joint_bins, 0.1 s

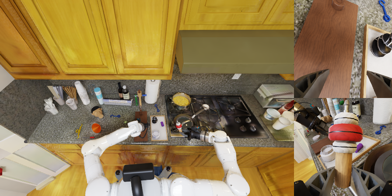R joints 22 5 -35 -82 73 7 70, 411 -345 127, 47 79 -39, 77 -58 -26, 23. L joints 17 -61 -15 -103 -140 8 75, 511 -40 61, 51 -27 -82, 6 -94 35, 59. Camera -87 -37 1111, 67 -4 -74, -6 -100 -1

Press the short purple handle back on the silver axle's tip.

128 128 128 128 128 128 128 0 126 111 129 142 128 125 128 195
